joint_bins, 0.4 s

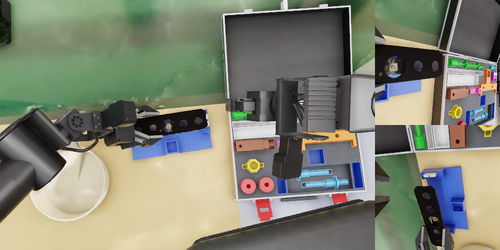R joints -29 -60 62 -129 55 -13 51, 319 -83 192, 31 45 -84, 6 87 49, 18. L joints -33 54 -74 -95 23 2 -40, 328 99 90, -5 -76 -65, -100 6 1, 50. Camera 190 50 904, 15 -3 -99, -22 -98 0

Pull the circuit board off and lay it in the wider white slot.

128 128 128 128 128 128 128 43 133 128 135 126 126 130 125 17
